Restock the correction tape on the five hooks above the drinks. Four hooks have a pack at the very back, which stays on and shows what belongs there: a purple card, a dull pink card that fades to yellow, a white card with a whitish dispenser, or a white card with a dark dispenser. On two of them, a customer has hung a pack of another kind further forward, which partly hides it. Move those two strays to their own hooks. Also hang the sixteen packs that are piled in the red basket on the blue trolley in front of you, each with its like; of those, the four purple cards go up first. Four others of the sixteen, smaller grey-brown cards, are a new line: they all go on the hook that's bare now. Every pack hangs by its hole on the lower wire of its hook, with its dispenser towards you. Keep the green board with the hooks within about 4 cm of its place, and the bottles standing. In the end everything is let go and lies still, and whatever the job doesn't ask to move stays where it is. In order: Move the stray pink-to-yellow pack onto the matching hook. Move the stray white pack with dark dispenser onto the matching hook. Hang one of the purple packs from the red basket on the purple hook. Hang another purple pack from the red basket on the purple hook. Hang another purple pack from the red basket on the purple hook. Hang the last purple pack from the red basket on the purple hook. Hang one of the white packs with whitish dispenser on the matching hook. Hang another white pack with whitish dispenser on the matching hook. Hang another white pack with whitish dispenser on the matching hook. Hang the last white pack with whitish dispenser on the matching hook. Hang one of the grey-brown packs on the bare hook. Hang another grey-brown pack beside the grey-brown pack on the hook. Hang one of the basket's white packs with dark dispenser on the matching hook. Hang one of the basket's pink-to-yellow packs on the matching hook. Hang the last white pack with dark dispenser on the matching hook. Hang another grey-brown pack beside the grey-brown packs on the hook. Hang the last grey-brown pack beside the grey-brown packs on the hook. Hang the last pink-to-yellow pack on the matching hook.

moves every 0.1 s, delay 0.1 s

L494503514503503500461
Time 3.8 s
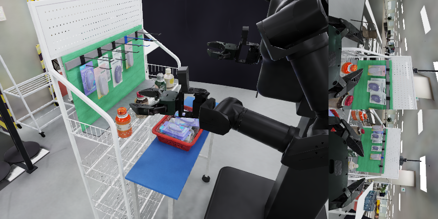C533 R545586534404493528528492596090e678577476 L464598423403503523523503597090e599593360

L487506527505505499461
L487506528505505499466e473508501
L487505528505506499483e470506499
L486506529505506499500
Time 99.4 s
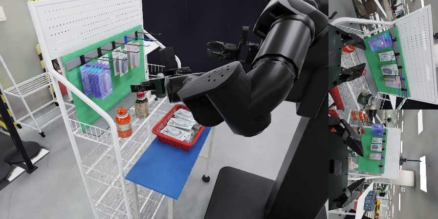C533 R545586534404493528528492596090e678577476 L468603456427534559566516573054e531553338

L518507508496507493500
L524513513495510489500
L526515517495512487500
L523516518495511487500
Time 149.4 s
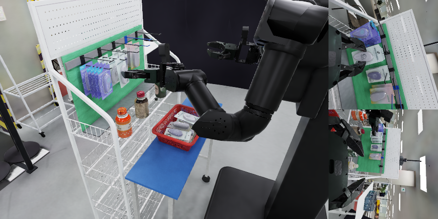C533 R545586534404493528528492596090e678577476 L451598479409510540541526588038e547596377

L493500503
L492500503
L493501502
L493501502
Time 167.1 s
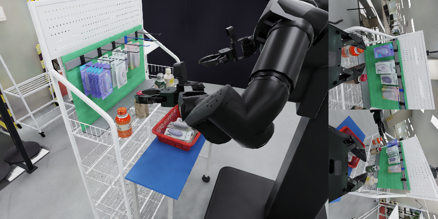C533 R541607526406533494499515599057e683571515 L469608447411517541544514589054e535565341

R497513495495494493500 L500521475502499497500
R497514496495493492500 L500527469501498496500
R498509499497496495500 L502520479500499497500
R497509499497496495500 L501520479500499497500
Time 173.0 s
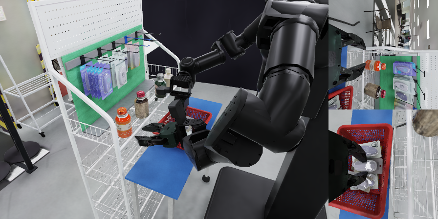C533 R517675481500600490538509592037e582584524 L470635418413529540542500591054e544561334

R500491500
R500483501
R498473500502500504490
R498468500503500507490
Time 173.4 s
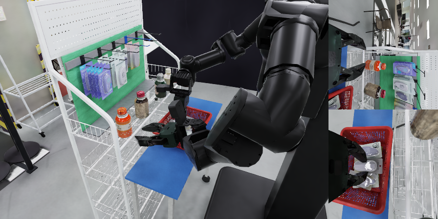C533 R517670482500600492538508592037e583584526 L470635418413529540542500591054e544561334

R499462498503500509490e515498522
R499459499504500511490e514495523
R499474498502499507490
R500491496
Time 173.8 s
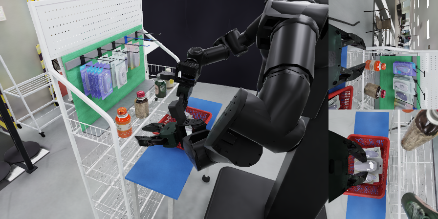C533 R517656483488599497538508592037e589584534 L470635418413529540542500591054e544561334

hold
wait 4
R498486512501499508490
R496472524502499516490
R496465529502499520490
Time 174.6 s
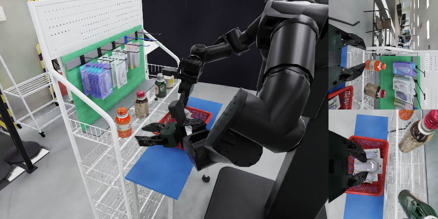C533 R516652486480598498536510593037e593583538 L470635418413529540542500591054e544561334

R496464524501498520490
R497464526502498519490
R497464527503498519490e534483528
R497464527504498519490
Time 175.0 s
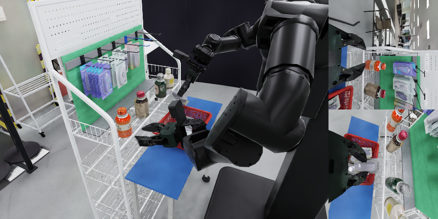C533 R514640496456590500531516594037e606579549 L470635418413529540542500591054e544561334

R497464527504499519490
R497464527505500518490
R498464529507502517490
R497464528508503517490
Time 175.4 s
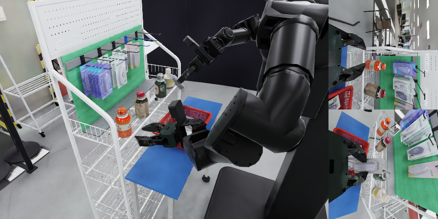C533 R512623510431572506526516595037e620571559 L470635418413529540542500591054e544561334

R497465527509503517490
R497467528510503516490
R496468529510503515490
R490471531509504515490
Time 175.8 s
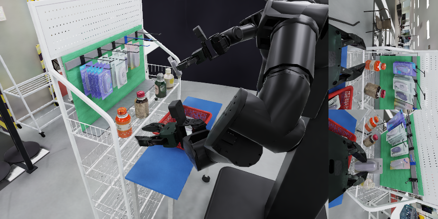C533 R510609523417552518527509596037e629566562 L470635418413529540542500591054e544561334

R485474533509505516490e510504496
R482482532508505514490e504511493
R481489530507505511490
R481491527506505510490
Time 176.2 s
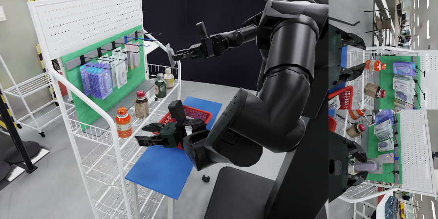C533 R504599535409530528531504595037e632566561 L470635418413529540542500591054e544561334

R489496516503503505490
R490498512502503504490
R487496513503503505490
R487497514503502505490
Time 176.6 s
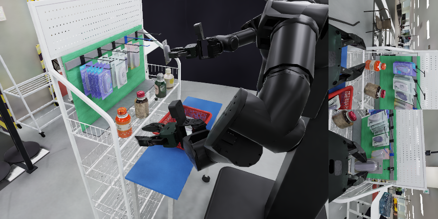C533 R499597541408521533535502594037e631569560 L470635418413529540542500591054e544561334

R490498512503502504490
R492498510502502503490
R493498507
R494498507501501502490
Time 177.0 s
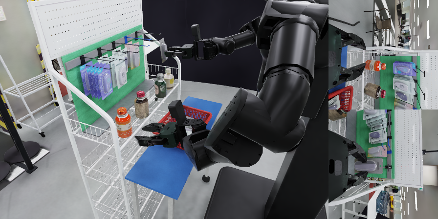C533 R495596545408515537537501593037e628572558 L470635418413529540542500591054e544561334

R495497507502502503490
R495498507502502503490
R495499506
R496499504
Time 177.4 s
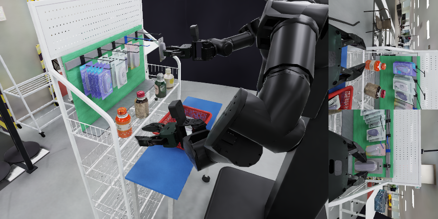C533 R492596548408511539539500592037e627573557 L470635418413529540542500591054e544561334

R498499502
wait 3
R499499501
R498499501
R496499501
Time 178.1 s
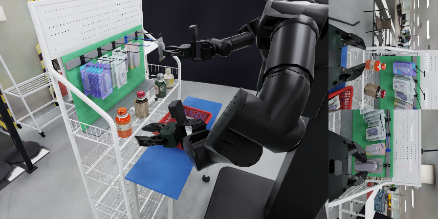C533 R492596549408511539539500592037e626574557 L470635418413529540542500591054e544561334

R496500502
R496501503
R495502503
R494502503
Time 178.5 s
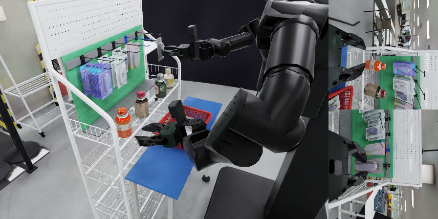C533 R490596549408511539539500592037e625574556 L470635418413529540542500591054e544561334

R494503503
R496502502
R498501501
hold
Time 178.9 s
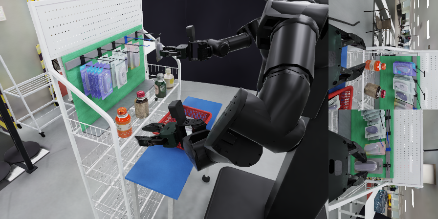C533 R488596550408511539539500592037e624575556 L470635418413529540542500591054e544561334

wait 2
R496502502
R492504504
R483503508
R476502511
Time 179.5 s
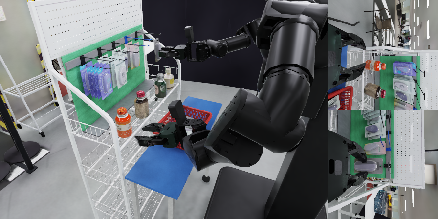C533 R485597551408511538539500592037e622576555 L470635418413529540542500591054e544561334

R476500513
R480501511
R484500509
R491500506
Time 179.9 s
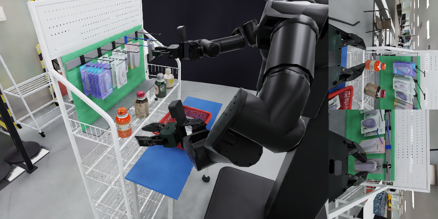C533 R476598555408510538539500592037e615577553 L470635418413529540542500591054e544561334

R493500505
R492501504
R492501504
R493501505e495504495
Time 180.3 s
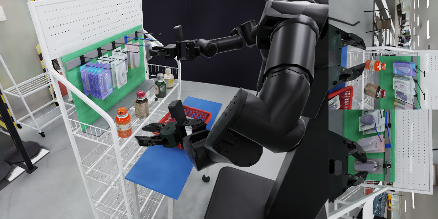C533 R473598556408510539539500592037e612578552 L470635418413529540542500591054e544561334

R493500504
R494501504
R494502504
R496500503
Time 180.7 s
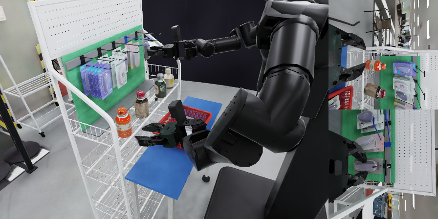C533 R470598558408511539539500592037e610579551 L470635418413529540542500591054e544561334

R498499502500500501521
R500499500500500501521
R500500500500500500517
R500501500500500500506
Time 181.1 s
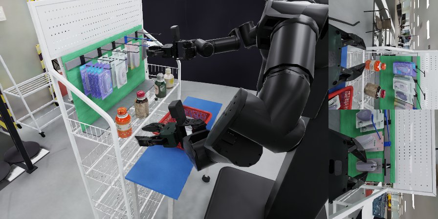C533 R469598558408510539539500592053e610579551 L470635418413529540542500591054e544561334

hold
hold
hold
hold
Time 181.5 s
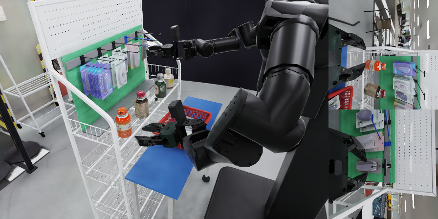C533 R469598558408510539539500592056e610579551 L470635418413529540542500591054e544561334

hold
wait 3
R511500495
R522501491
R530502486500499499500
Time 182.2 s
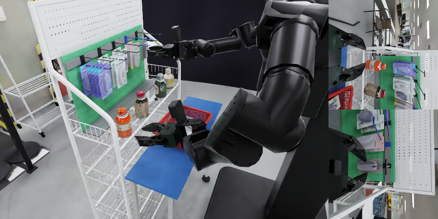C533 R472598557408510539539500592056e612579551 L470635418413529540542500591054e544561334

R532502482500499498500
R533502480500498498500
R522502485
R521503484500497496500
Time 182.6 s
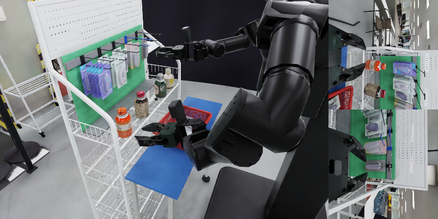C533 R484599552408512538538499593056e622576554 L470635418413529540542500591054e544561334

R525504480500496494500
R530506477500494493500e524490506
R521505483500496495500e518495503
R519506482500495494500
